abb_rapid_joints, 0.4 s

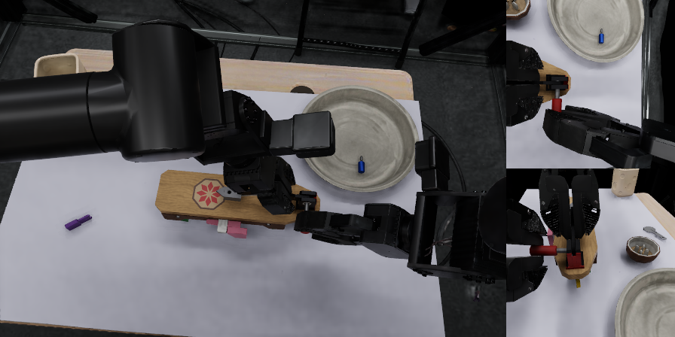R joints -144 -15 176 -136 178 -4 34, 341 -53 134, 20 71 -67, -5 -68 -73, 14. L joints -95 35 -90 -114 68 63 -24, 390 -16 140, 0 -42 -91, -100 1 -1, 5. Camera 155 21 759, 41 3 -91, 7 -100 0
T_ROB_R: MoveAbsJ [-144.1,-15.3,176.3,-135.8,178.2,-3.9,34.1], vmax, fine, tool0;
T_ROB_R: g_MoveTo 13.8;
T_ROB_L: MoveAbsJ [-94.8,34.6,-89.9,-114.3,68.4,63.5,-23.8], vmax, fine, tool0;
T_ROB_L: g_MoveTo 5.0;

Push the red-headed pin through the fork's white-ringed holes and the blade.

T_ROB_R: MoveAbsJ [-144.1,-15.3,176.3,-135.3,178.2,-2.9,34.0], vmax, fine, tool0;
T_ROB_R: g_MoveTo 25.9;
T_ROB_L: g_MoveTo 0.0;
